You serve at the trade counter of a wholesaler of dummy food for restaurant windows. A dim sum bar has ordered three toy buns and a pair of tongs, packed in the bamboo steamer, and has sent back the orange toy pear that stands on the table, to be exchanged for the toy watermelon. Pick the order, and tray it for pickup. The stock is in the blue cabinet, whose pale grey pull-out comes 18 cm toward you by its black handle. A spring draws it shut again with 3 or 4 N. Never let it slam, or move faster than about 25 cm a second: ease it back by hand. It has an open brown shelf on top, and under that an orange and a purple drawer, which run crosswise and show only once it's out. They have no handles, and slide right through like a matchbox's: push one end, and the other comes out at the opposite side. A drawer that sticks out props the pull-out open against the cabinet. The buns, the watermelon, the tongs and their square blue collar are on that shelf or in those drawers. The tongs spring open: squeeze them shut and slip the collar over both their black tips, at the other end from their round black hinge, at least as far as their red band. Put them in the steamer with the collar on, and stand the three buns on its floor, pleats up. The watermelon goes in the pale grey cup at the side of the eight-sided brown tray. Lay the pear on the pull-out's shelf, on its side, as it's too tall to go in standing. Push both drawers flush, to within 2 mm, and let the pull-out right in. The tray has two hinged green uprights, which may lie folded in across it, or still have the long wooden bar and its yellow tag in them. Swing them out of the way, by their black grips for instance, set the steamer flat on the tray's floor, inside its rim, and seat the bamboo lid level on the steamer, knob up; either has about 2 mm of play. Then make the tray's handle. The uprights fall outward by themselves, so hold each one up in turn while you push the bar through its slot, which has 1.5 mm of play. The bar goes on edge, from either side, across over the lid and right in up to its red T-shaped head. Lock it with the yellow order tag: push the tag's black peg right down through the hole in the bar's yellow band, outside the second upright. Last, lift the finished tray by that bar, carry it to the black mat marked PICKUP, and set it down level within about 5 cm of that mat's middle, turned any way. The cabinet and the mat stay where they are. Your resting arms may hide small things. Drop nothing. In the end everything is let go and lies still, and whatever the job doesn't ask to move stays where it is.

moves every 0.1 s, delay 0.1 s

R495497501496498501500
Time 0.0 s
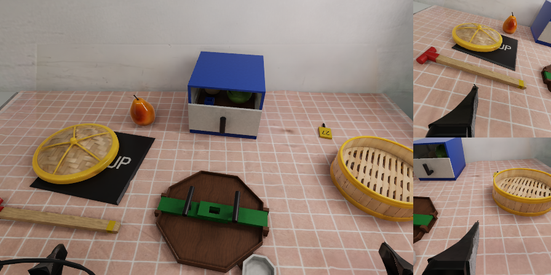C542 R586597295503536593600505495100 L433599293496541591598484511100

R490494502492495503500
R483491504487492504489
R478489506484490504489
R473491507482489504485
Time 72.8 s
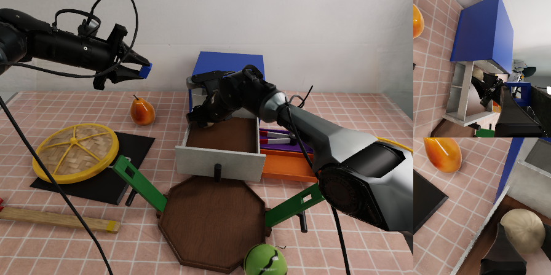C542 R503606388473578556590501543042 L468565381573549547553416506028

R501475499
R504461494
R506449490
R504461491
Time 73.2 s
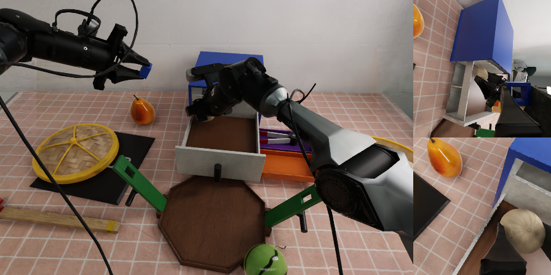C542 R503600388473578556591501542042 L468565381573549547553416506028

R503474493
R501487495
R500492495
R500491496
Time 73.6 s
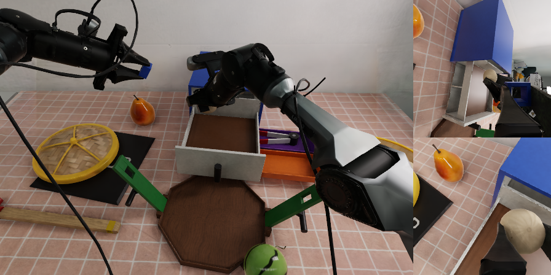C542 R504594387474578556591501542042 L468565381573549547553416506028

R501492496
R501492497
R500494498
R499498499
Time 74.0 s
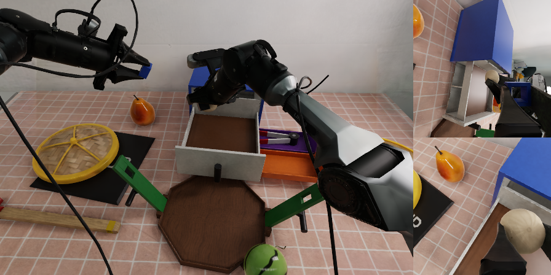C542 R504592386473578556591501542042 L468565381573549547553416506028

hold
hold
hold
hold
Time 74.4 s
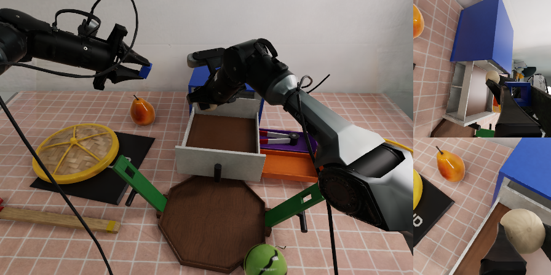C542 R504591386473578556591501542042 L468565381573549547553416506028

hold
hold
hold
R500502500
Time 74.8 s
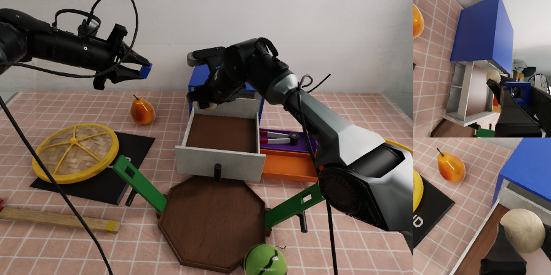C542 R504591386473578556591501542042 L468565381573549547553416506028

R500502500
R515501496498499499500
R529501492496497499500
R533498492496497499500
R539494495498498500500
R540493494499499500500
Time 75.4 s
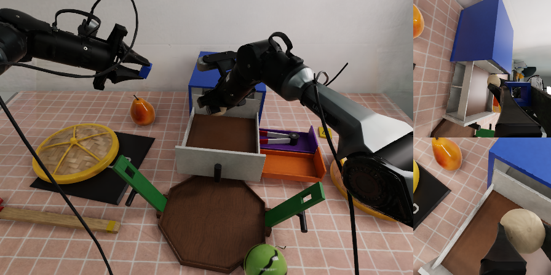C542 R511593383473582550589502545042 L468565381573549547553416506028

R541495492499499501500
R542497491
R543498491500500502500
R543499491500501502500
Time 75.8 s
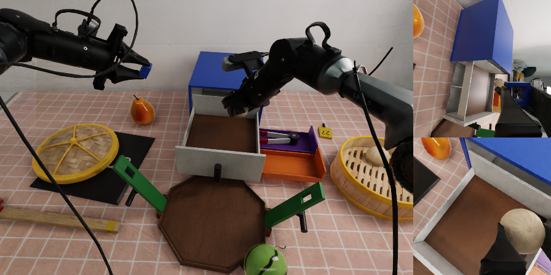C542 R525592379472584547589504546042 L468565381573549547553416506028

R543500491
R543500490501502502500
R543501490501503502500
R543502491502504502500
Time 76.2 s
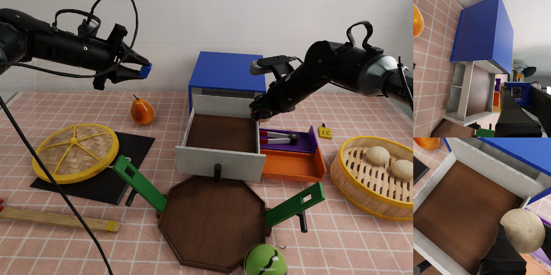C542 R539593376471584546589506545042 L468565381573549547553416506028

R543503491503505502500
R543503491503505502500
R544504490503506502500
R544504490503506501500
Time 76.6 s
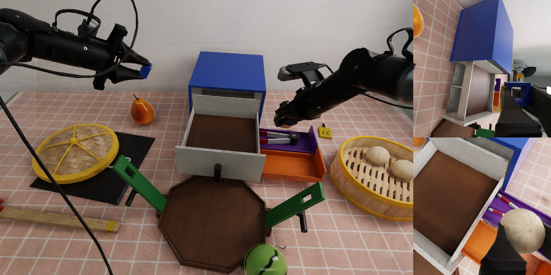C542 R553594372472583549591507541042 L468565381573549547553416506028

R544505490504506501500
R544505490504507500500
R544506490504508500500
R544506490504508500500
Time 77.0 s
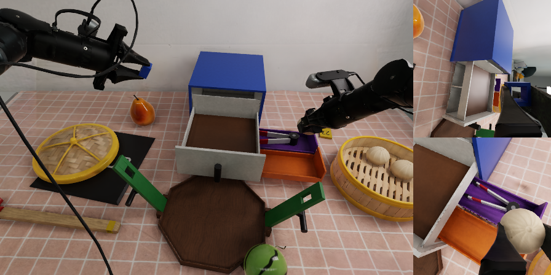C542 R567596368474581553594507535042 L468565381573549547553416506028

R544508490504508500500
R544509489504509499500
R544509489503509499500
R543510489503510498500
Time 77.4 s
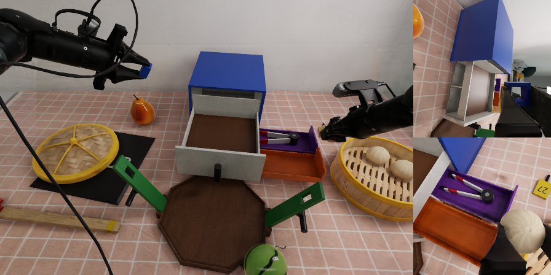C542 R581599365479579557596506527042 L468565381573549547553416506028

R544510489503510498500
R544511489503510498500
R538519490502509498500
R531527491501507498500
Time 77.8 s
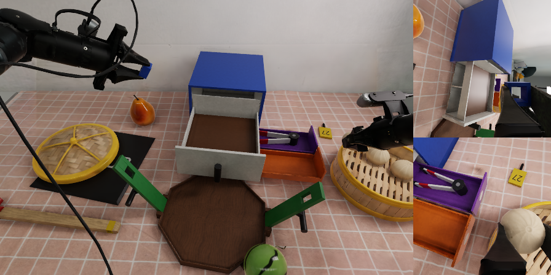C542 R595603362487578561598504517042 L468565381573549547553416506028

R519537494501505498500
R510545496
R505539497
R503528497
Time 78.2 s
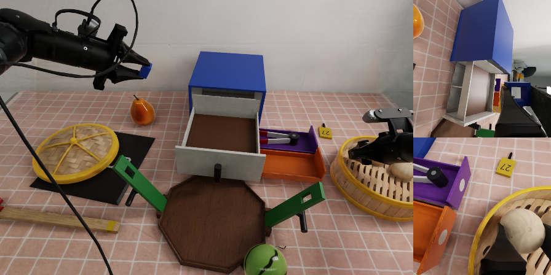C542 R600613361490577563599502513042 L468565381573549547553416506028

R502516497498501500516
R502510496498501500516
R501508495498501501509
R501507495
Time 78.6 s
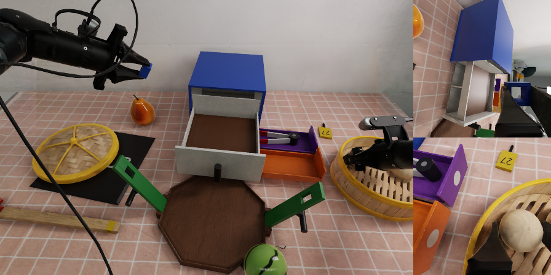C542 R601616361491577564599501513056 L468565381573549547553416506028

R501507495
R501507495
R501493493
R501479492
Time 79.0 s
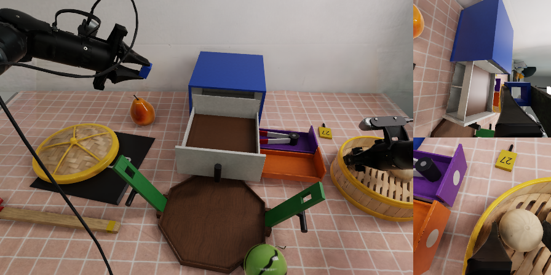C542 R601617361491577563599502512057 L468565381573549547553416506028

R501466492
R500456493
R490462501501491498500
R481471508500484496500
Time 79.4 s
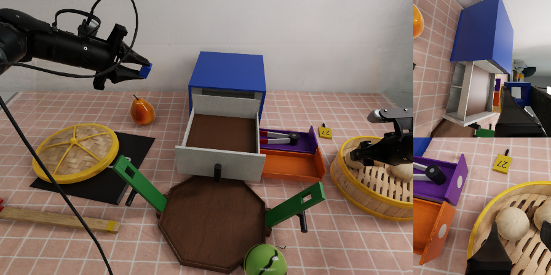C542 R601608358491578562599502512057 L468565381573549547553416506028

R474480512500478494495
R470485513499475494495
R468491513498474494494
R469494512498474494500
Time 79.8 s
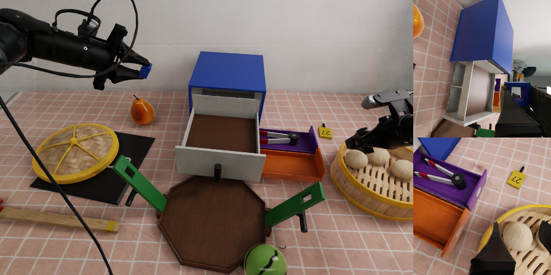C542 R595601362482578559595498532052 L468565381573549547553416506028

R469496511498474494500
R469496511498474494500
R470497511498474494495
R470498511499474494495
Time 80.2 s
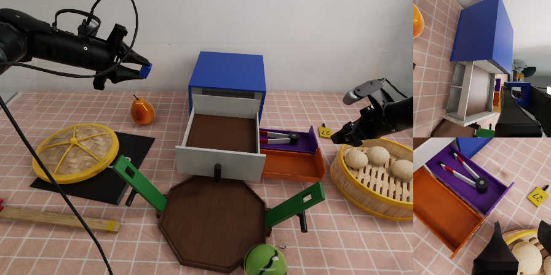C542 R585600367471581551583495556049 L468565381573549547553416506028

R470499511499475494495
R470500510499475493500
R470501510499475493500
R471502510500474493500
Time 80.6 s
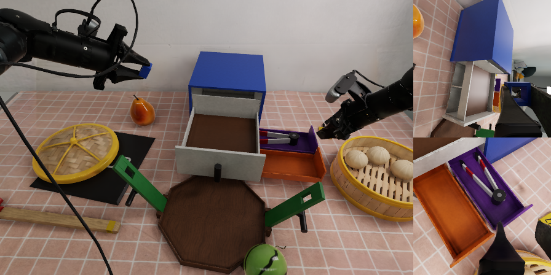C542 R577600372463583542565491576043 L468565381573549547553416506028

R471503510500474493500
R471504509500474493500
R473505508500476494500
R476505506500479495500
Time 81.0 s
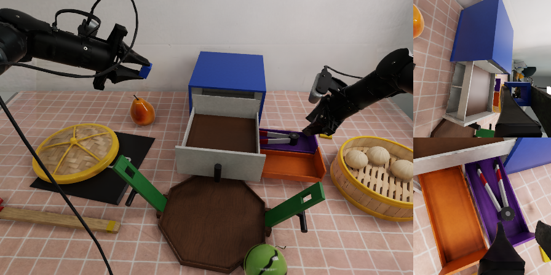C542 R568602376458585532541486590043 L468565381573549547553416506028

R480504505500482495500
R484503504501485496500
R487503502501488496500
R489502501501490497500
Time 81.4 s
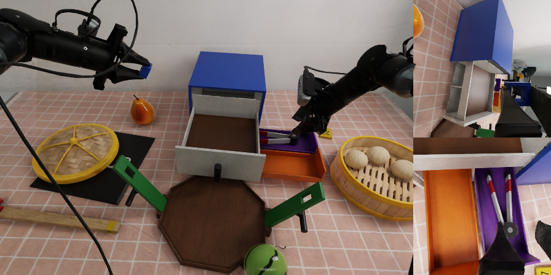C542 R562604379456586525524485596043 L468565381573549547553416506028

R490502501500491497500
R490502502500491497500
R490502501500492497500
R491502500501493498500
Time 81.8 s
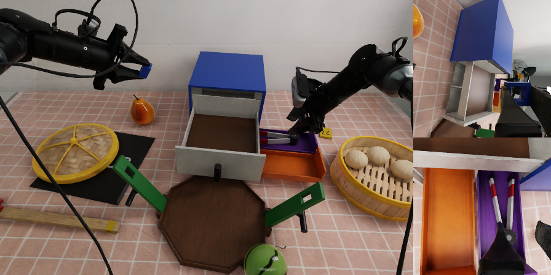C542 R560605380456587522515483597043 L468565381573549547553416506028

R494501499500495498500
R496499499500496499500
R497498498
R497498498
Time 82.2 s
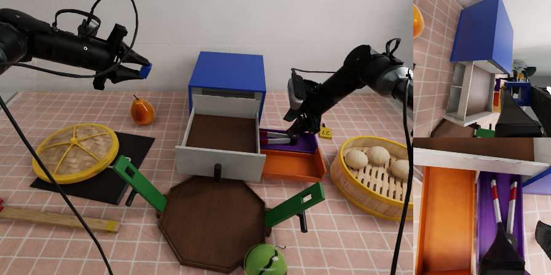C542 R559606381456588520511483598043 L468565381573549547553416506028

R497498498
R497498498
R498498498
R499499499
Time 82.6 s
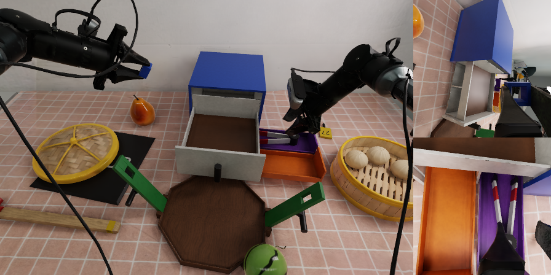C542 R558606381456588520510483598043 L468565381573549547553416506028

hold
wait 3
R498508502500501499500
R496516503500502499500
R495523504
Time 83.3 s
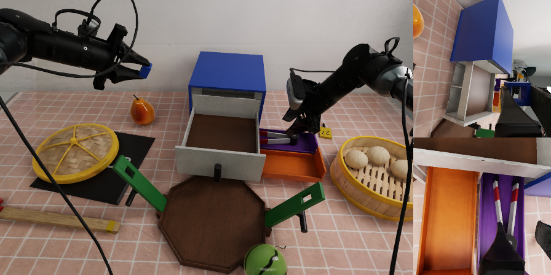C542 R558606380457588519509483598043 L468565381573549547553416506028

R495528504500504500500
R497526504500504500500
R498521504500503500500
R498514504
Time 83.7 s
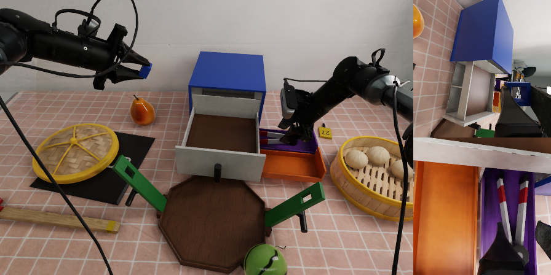C542 R556613381458589520511484598043 L468565381573549547553416506028

R498510502
R499506501500502500494
R499505501500502500494
R500504501500502500488
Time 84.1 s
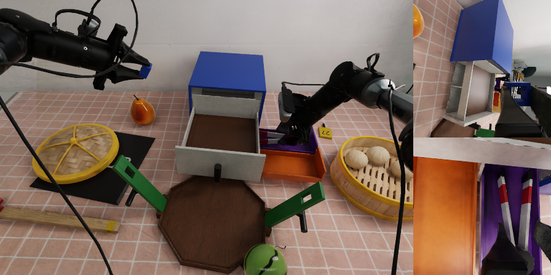C542 R556616381458589520512484598040 L468565381573549547553416506028

R500503501500501500488
R501503501500501500488
R501503501500501500488
R501503500500501500488
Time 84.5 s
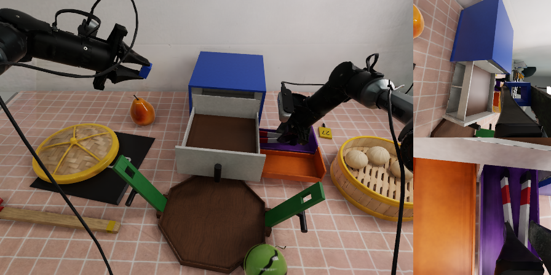C542 R555616382458589521512483598023 L468565381573549547553416506028

R501503499499501500489
R501503498499501501491
R500503498499500501491
R500503498499500500494
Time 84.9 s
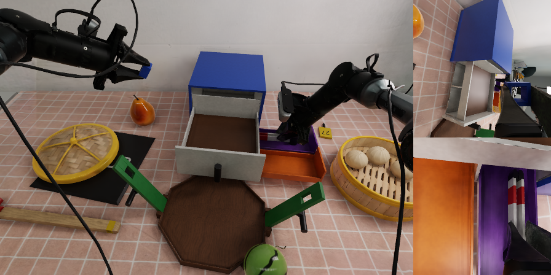C542 R555616382458588522512482598016 L468565381573549547553416506028

R500503498499500500504
R505499497
R511496497
R515492496
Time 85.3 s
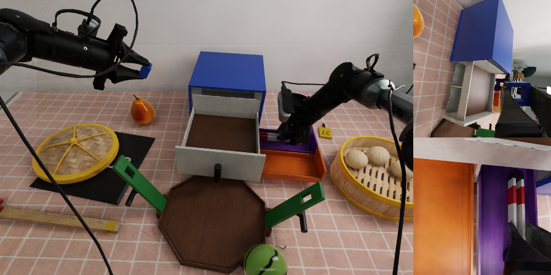C542 R556616382458588522513482597016 L468565381573549547553416506028

R520488496
R519477497
R514466498
R508452501505501500500
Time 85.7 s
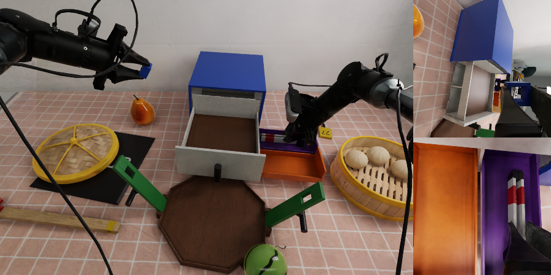C542 R560615380458589519513486598016 L468565381573549547553416506028

R504441504509502500500
R503451505508502500500
R503466505506501500500
R503479504504501499500
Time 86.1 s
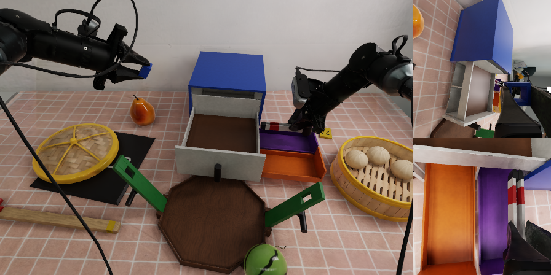C542 R561604380458588522514482597016 L468565381573549547553416506028

R504485503504501499500
R504485504504501499500
R503485504504500500500
R502487503503500500500
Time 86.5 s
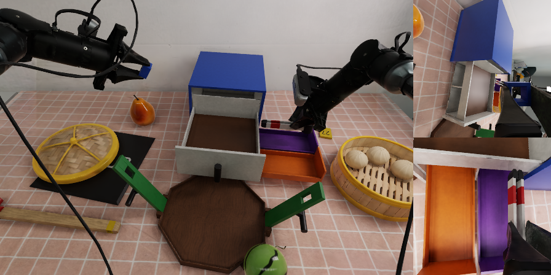C542 R561602380458588523514482597016 L468565381573549547553416506028

R502490503
R501494501
R501497501
R500500500
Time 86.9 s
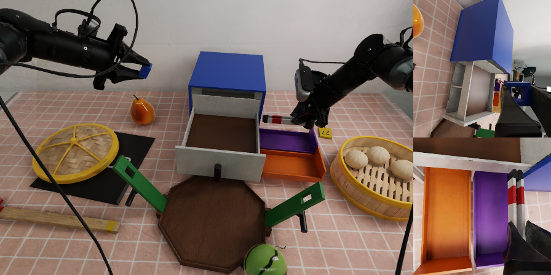C542 R562600381459588525514479597016 L468565381573549547553416506028

hold
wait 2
R492497492499499506500 L514501495500502500500
R485492484498498512500 L528503490500504499500
R484491484498498513500 L530503489500505499500
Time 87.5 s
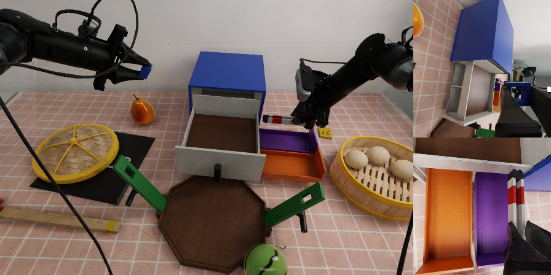C542 R561599379457587524515481597016 L469565381573550546553416506028

R480488484500498515500 L537502487500507499500
R478487482500498516500 L539501486500507500500
R479488484500498516500 L536501487500507500500
R479486484501499516500 L538501486500507500500
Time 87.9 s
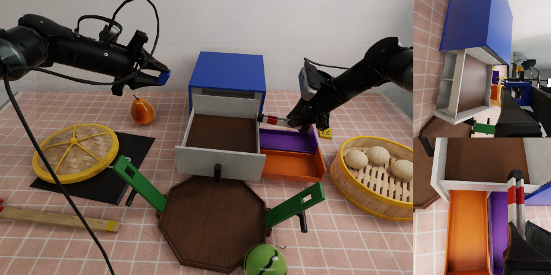C542 R555595373443579521515486598016 L480566376577550540553415503028

R478486483501500517500 L539502485500508500500
R480487484501501516500 L536503486501507500500
R479486483501502517500 L538503485501507500500
R480486484501502517500 L537503486501507500500
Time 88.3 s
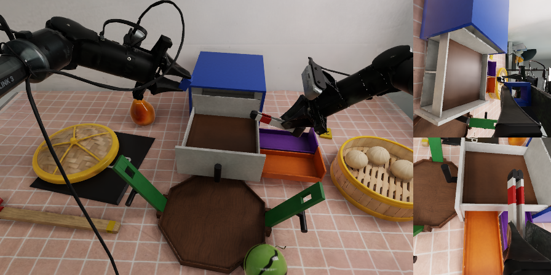C542 R549591366430569520517489598016 L492567372580550534553415498028

R481486485501502516500 L535501487501507500500
R487490491501502511500 L525501491501505500500
R488491492501502509500 L520501494501504500500
R489493493501502508500 L518502496501503500500
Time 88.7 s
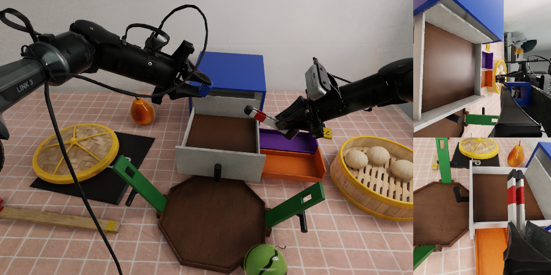C542 R543587362421558522521491597016 L502568367582550528553416494028

R489494493501502508500 L518502496501503500500
R489494493501502507500 L517503496501503500500
R491495494501502506500 L515504497
R491496495500502505500 L513504498501502500500
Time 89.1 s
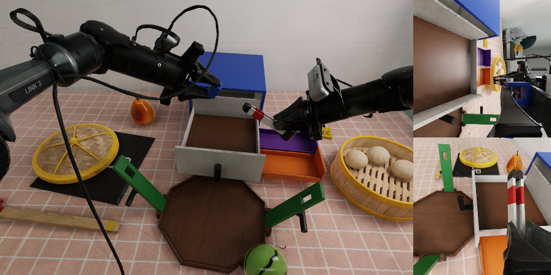C542 R541585359418552524524492597016 L507567365583549526553416492028

R491496496500501505500 L512504499
R491497496500501505500 L511505499500503500500
R491497495501501505500 L511505498
R492498496501500504500 L509505499
